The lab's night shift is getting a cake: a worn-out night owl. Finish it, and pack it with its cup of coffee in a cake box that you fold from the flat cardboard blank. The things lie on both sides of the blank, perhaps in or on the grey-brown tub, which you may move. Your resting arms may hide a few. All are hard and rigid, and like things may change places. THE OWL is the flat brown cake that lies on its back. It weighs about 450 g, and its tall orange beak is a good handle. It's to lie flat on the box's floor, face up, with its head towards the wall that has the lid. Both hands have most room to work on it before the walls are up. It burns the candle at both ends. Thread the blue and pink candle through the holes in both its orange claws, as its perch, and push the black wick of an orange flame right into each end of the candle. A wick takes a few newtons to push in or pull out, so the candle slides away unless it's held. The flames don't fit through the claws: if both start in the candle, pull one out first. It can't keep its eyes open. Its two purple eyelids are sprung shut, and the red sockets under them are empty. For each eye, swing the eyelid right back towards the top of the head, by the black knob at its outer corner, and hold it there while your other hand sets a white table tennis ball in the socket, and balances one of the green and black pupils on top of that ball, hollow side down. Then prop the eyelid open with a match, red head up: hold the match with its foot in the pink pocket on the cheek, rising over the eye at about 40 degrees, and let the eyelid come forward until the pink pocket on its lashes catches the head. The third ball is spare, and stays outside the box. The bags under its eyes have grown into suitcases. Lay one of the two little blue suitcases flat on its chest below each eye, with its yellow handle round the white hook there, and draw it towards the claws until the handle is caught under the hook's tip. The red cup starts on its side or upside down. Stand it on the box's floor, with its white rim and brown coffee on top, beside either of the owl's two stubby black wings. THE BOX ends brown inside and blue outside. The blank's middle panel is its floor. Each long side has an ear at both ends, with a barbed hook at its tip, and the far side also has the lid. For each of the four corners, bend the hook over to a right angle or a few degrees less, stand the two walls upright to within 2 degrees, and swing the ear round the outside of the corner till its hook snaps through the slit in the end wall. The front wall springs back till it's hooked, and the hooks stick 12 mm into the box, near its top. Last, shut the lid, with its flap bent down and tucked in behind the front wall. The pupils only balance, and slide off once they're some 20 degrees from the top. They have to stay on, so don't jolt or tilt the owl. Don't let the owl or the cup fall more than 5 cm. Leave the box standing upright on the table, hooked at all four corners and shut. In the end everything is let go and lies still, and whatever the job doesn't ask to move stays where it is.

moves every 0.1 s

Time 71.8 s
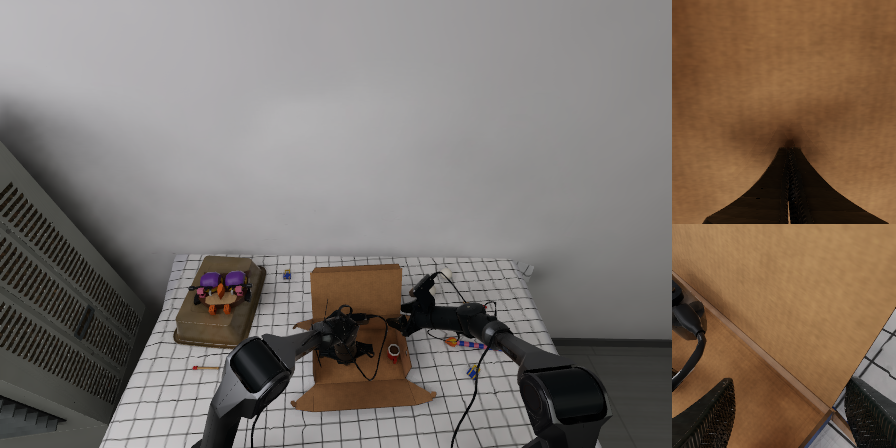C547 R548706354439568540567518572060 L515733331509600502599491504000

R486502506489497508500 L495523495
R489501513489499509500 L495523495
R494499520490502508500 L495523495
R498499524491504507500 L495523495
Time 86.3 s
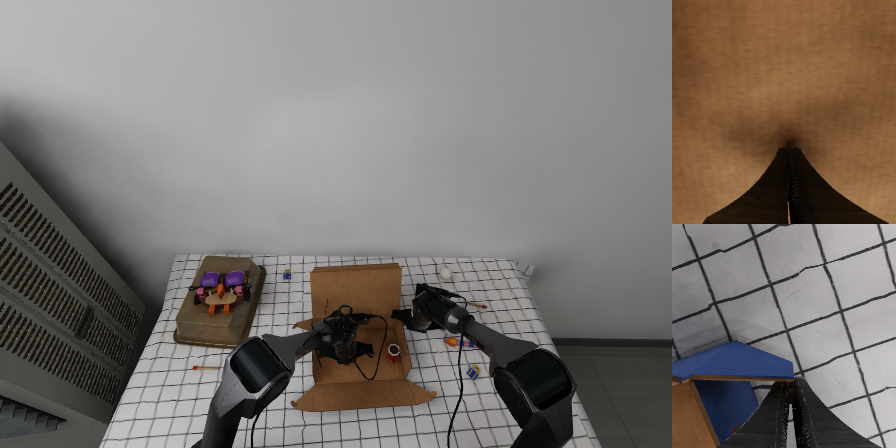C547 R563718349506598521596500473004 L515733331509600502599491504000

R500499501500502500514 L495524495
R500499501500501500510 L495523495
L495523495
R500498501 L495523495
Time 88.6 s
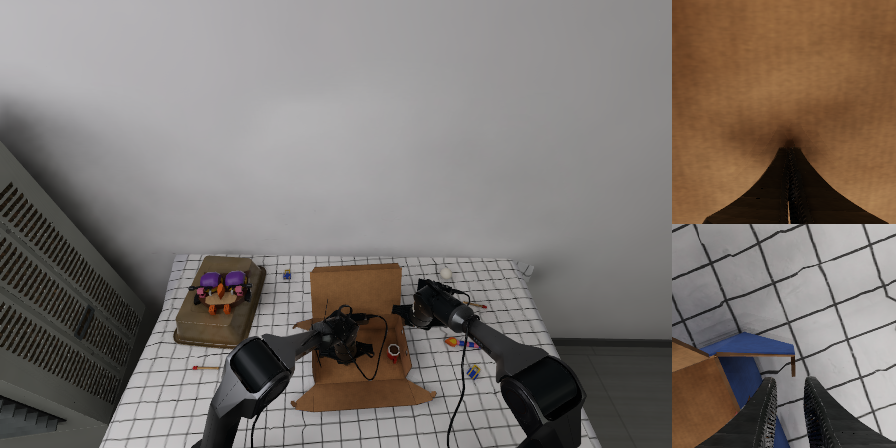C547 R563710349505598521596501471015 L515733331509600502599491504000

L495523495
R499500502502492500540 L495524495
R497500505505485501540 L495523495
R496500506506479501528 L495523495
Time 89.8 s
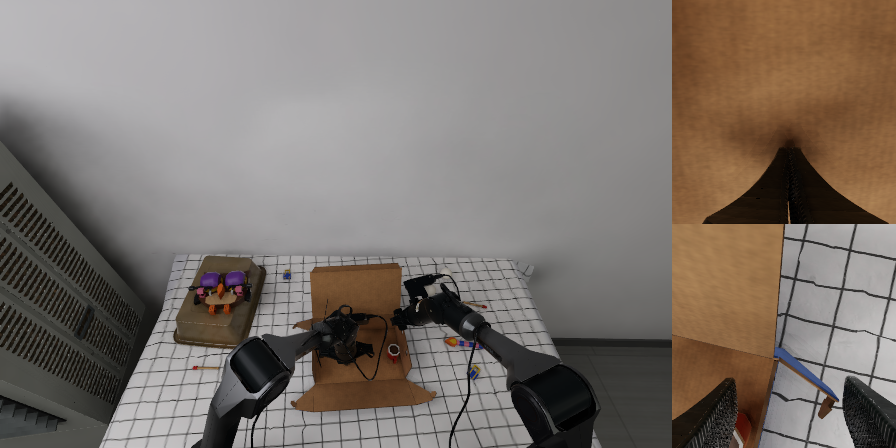C547 R556710353485592535594503533058 L515733331509600502599491504000

R495501508508478501500 L495523495
R496501508508478501500 L495523495
R496502508508478501500 L495524495
R499503506506486501500 L495523495
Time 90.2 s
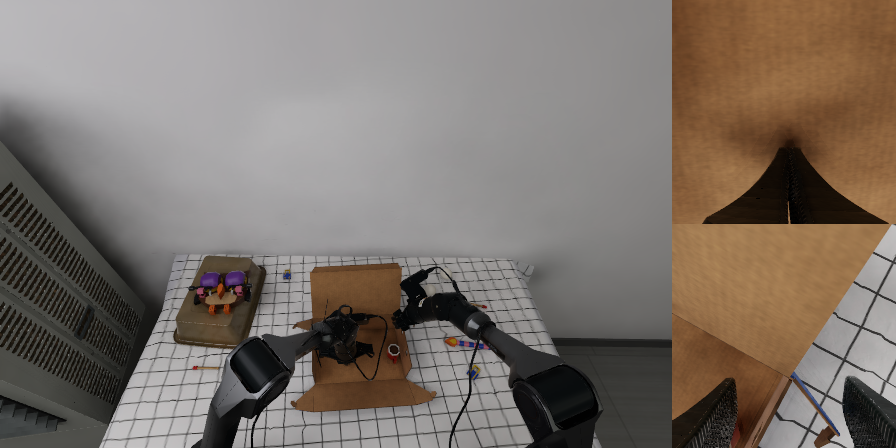C547 R554709355474589538583501556058 L515733331509600502599491504000

R501504504503493500500 L495523495
R503514502 L495523495
R504521501 L495523495
R505525501 L495523495
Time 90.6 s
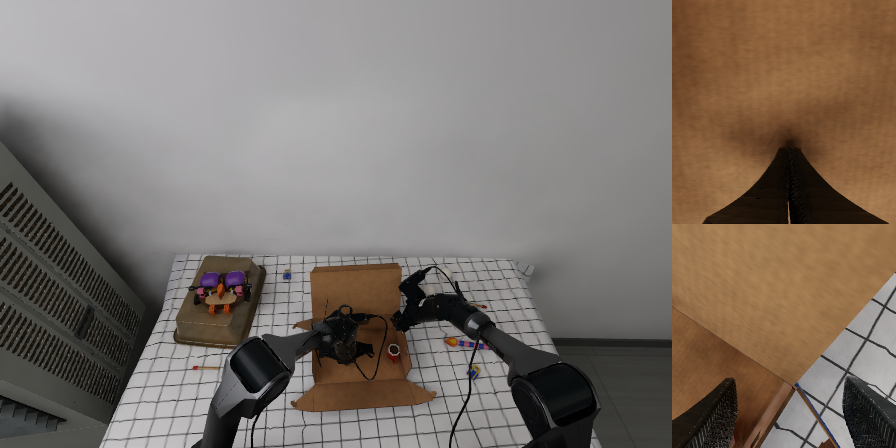C547 R553711356472588538580500560058 L515733331509600502599491504000

R504521499500506500489 L495523495
R503516497500510500489 L495523495
R502511498500509500494 L495523495
R501508497500511500492 L495523495
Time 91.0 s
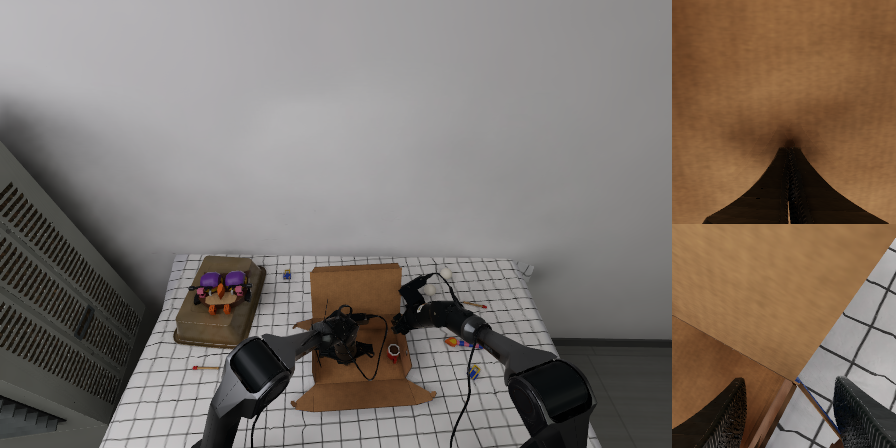C547 R554715355474588540585501553046 L515733331509600502599491504000

R502506496500513500493 L495523495
R502505496500516500490 L495523495
R501505495499517500492 L495523495
R501505495499517500500 L495524495
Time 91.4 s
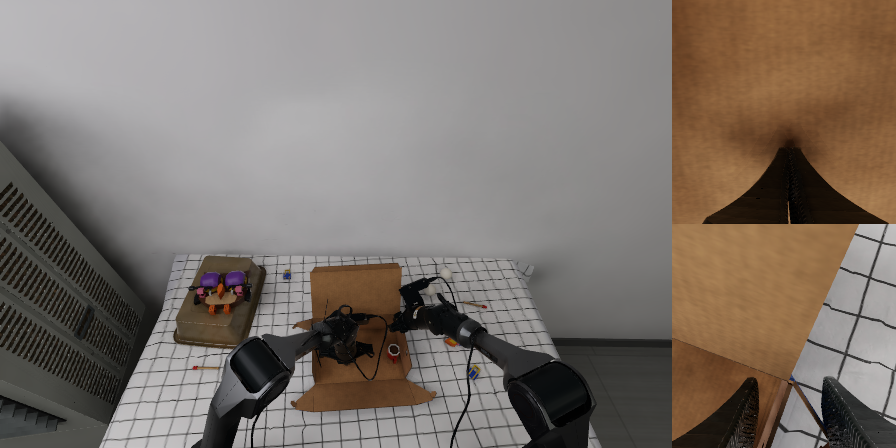C547 R554715355482588544592500539034 L515733331509600502599491504000

R500506495499518501500 L495523495
R500506494499518501493 L495523495
R500506494498518501493 L495523495
R500506493498516500490 L495523495
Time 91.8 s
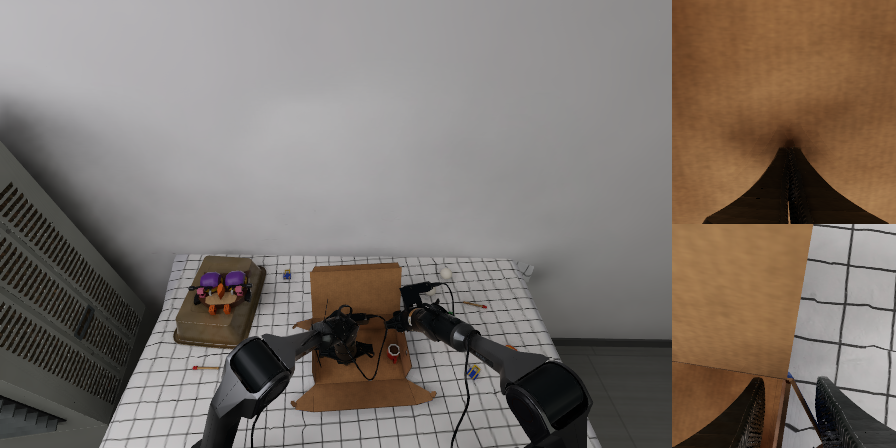C547 R554714355490587547598500520026 L515733331509600502599491504000

R499506494498515500493 L495524495
R498506494498513499500 L495524495
R496506495498511500500 L495523495
R497507497498507499500 L495523495
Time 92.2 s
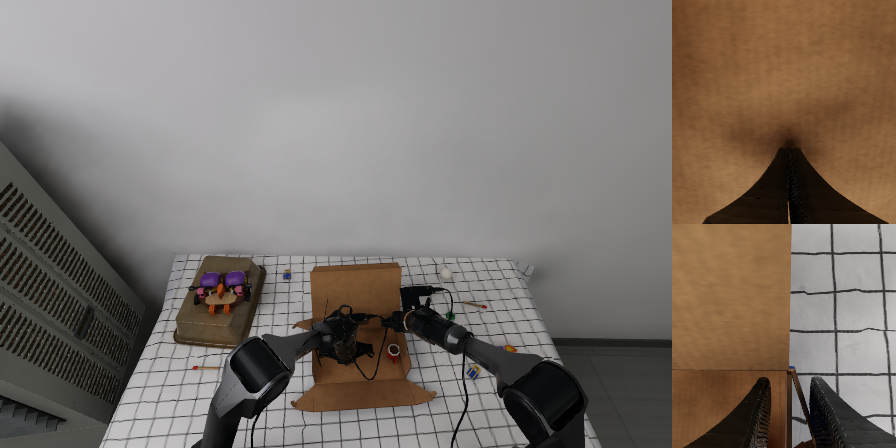C547 R554714354497588548600501506022 L515733331509600502599491504000

R498507498498503500500 L495523495
R498507498499501500478 L495523495
R498507498499500500478 L495524495
R497507498499500500492 L495524495
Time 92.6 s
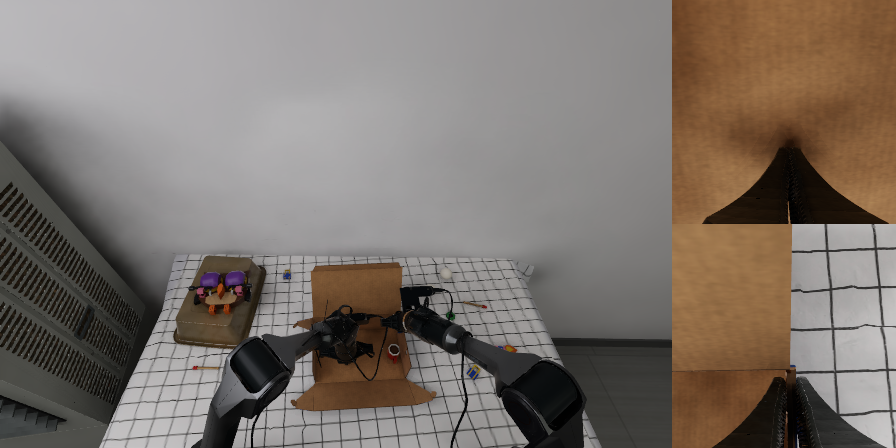C547 R554714354498588548600500504005 L515733331510600502599490504000

R496506498499500500495 L494523494498500502500
R497507498499500500495 L494523494498500502500
R497507498499500500495 L494524494498500503500
R497506498 L494524494498500503500
R497506498 L494523494497500502500
R497507498 L494523494497500503500
R497507498 L494524494498500503500
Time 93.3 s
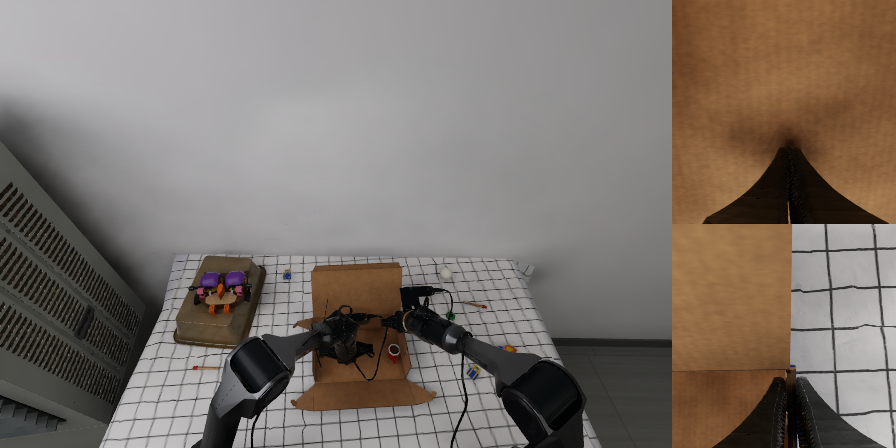C547 R554714354498588548600500504005 L515733331510599503599490503000

R497507498 L494523494498499502500
R497506498 L494523495497499502500
R497506498 L494524494497499503500
R497506498 L494524494498499503500
R497506498 L494523494498499503500
R497506498 L494523494497499503500
R497506498 L494523494497500503500
R497506498 L494523494498500503500
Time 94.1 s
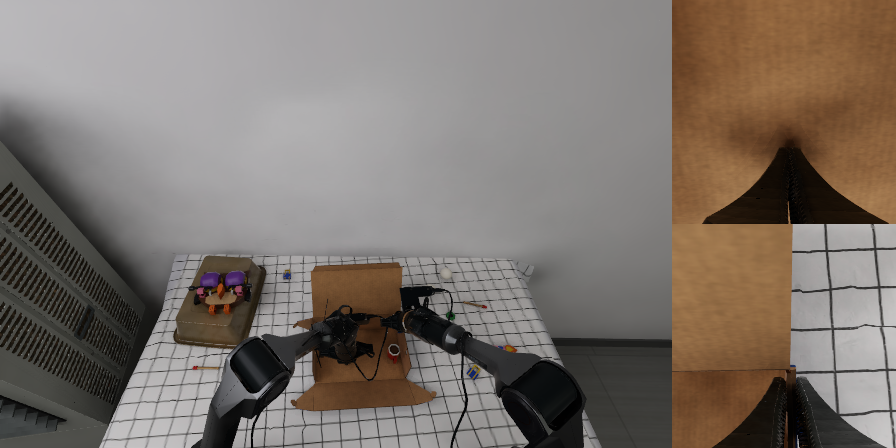C547 R554714354498588548600500504005 L515733331510599503599490503000

R499506498499500501517 L494523494498499503500
R500506498499500501517 L494523494497499502500
R501505499499500500512 L494524494497499503500
R504504499 L494523495498500503500
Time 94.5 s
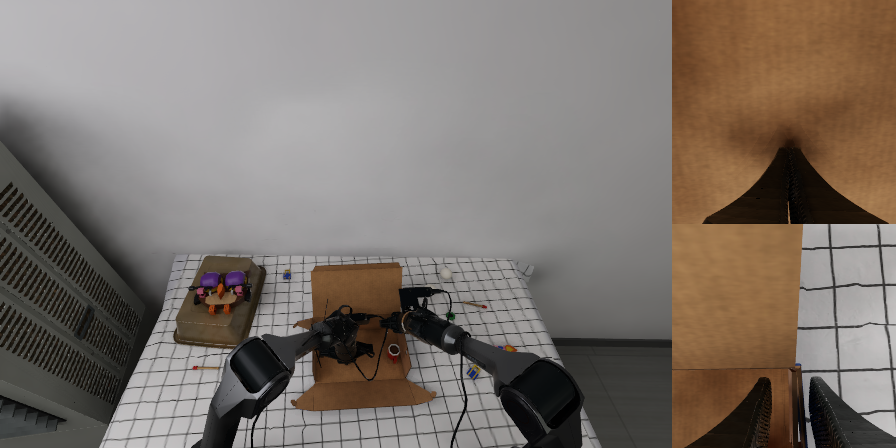C547 R553715353498588547600500504021 L515733331510599503599490503000

R503493499 L494523494498499503500
R502483499500499500500 L494523494497499503500
R503474499 L494524494497499503500
R502467501 L494523494498500503500
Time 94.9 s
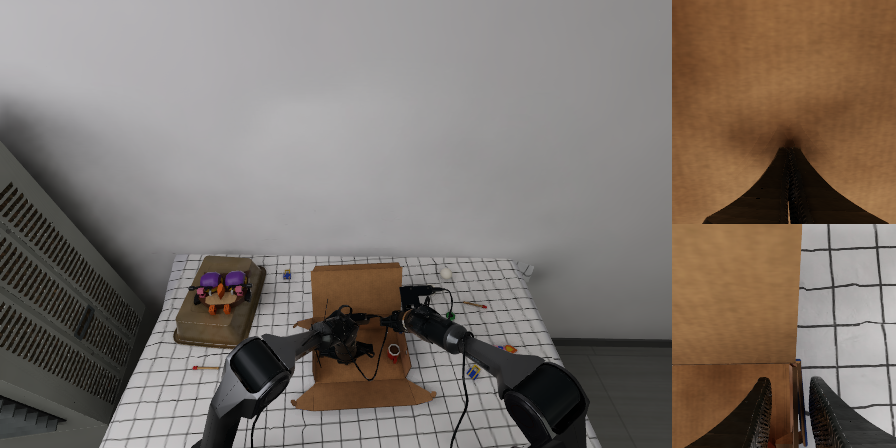C547 R553711353498588547600500504021 L515733331510599503599490503000

R503475501 L494523494498499503500
R503485501 L494524494497499503500
R503493501 L494523494497500502500
R503495501 L494523494498500503500
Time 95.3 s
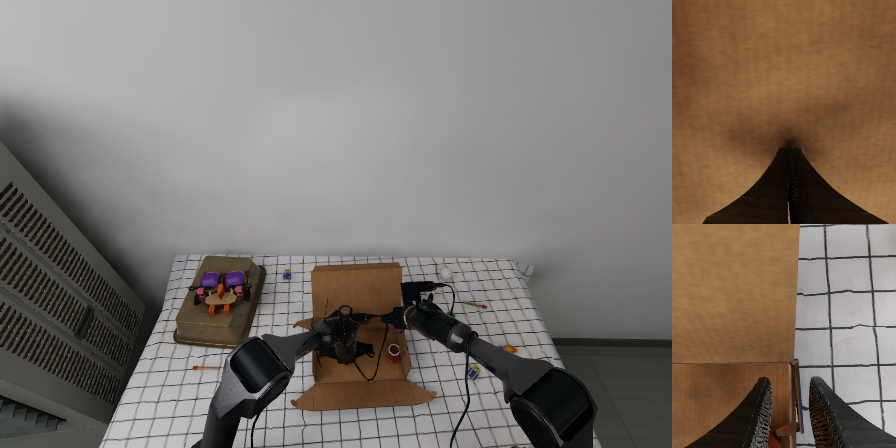C547 R553708353498589546600500505021 L515733331510599503599490503000

R502495502 L494523495498499503500
R502495502 L494524494497499503500
R502495502 L494524494497499503500
R503495501 L494523494498500503500
R503495501 L494523494498499503500
R502495501 L494523494497499503500
R502496501 L494523494497499503500
R502496501 L494523494498500503500
R502496502 L494523494498499503500
R502496501 L494524494497499503500
R502496501 L494523494497500503500
R502496501 L494523494498500503500
R502496501 L494524494498499503500
R502496501 L494524494497499503500
R502496501 L494523494497499503500
R502496501 L494523494498500503500
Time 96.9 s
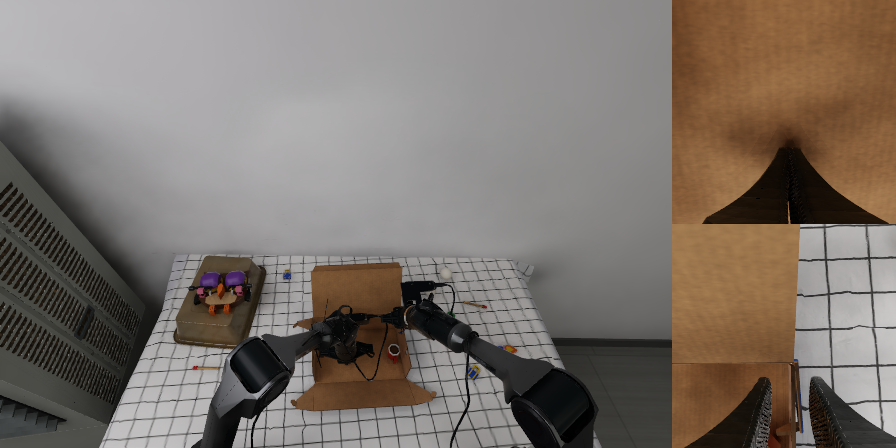C547 R553707353498588547600500505021 L515733331510599503599490503000

R502497501 L494524494498499503500
R501498501 L494523494497499502500
L494523494497499503500
L494524494498500503500
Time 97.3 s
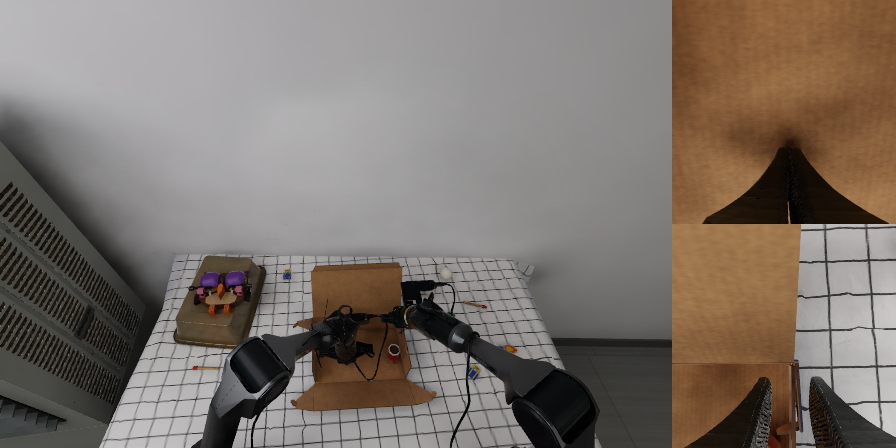C547 R553707353497588547600500505021 L515733331510599503599490503000

R495499490500493497511 L494524494498499503500
R489499480500487494511 L494523494497499503500
R485500471499481492505 L494523494497499503500
R485503467499479490500 L494523494498500503500
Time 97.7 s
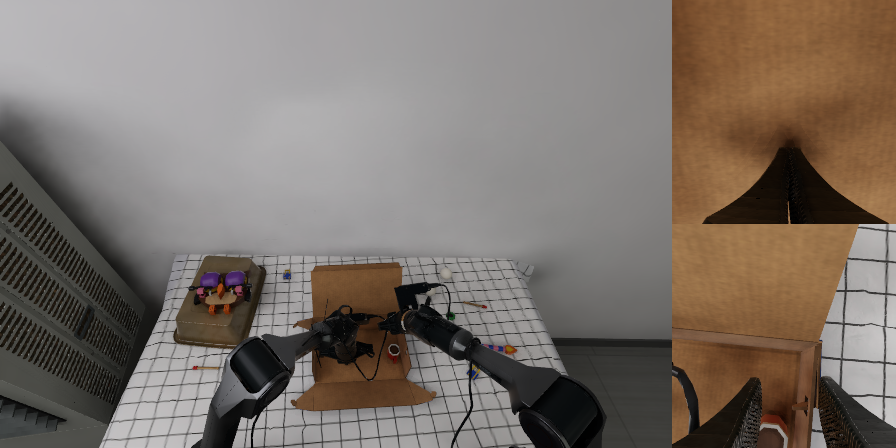C547 R549705347495588547598496519031 L515733331510599503599490503000

R488504466499478489500 L494524494498499503500
R489505466500478489500 L494523494497499502500
R491505467500478489500 L494523494497499502500
R492506468500479489500 L494524494498500503500
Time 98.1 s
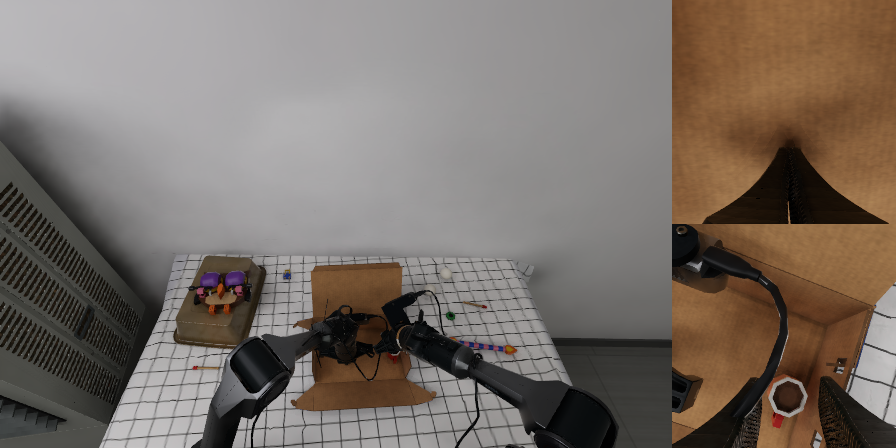C547 R544705337492589545590487542031 L515733331510599503599490503000

R494507468500479489500 L494523494498499503500
R496507469501479489500 L494523494497499503500
R498508469501478489500 L494524494497499503500
R499509470501478489500 L494524494498500503500
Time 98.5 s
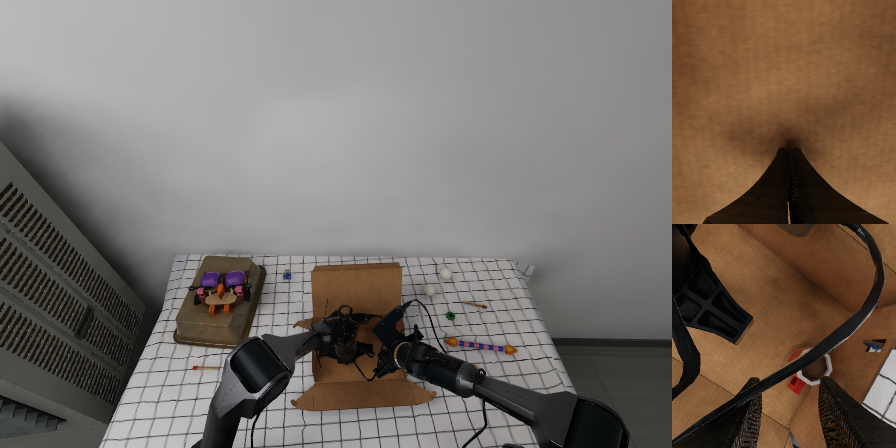C547 R541706327491590544576478561031 L515733331510599503599490503000

R500509470501479488500 L494523494498499503500
R500510471501479488500 L494523494497499502500
R502510472501479488500 L494523494497499503500
R504511473501479488500 L494523495498500503500
